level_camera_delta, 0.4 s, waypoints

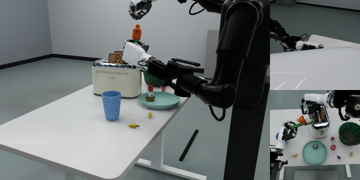R 12 48 1158, -16 49 -86, -99 -3 16, 0, tips -44 130 180, -48 155 199, -49 123 148, -68 130 137, -88 137 128. L 3 140 1109, 12 -49 86, -98 -19 2, 14, tips 37 116 189, 39 168 200, 43 125 148, 65 130 141, 85 134 133. Camera 403, 0 31 95, 100 0 0

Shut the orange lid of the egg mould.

R502508486509504500500i500500500 L500500500500500500486t500500500i500500500
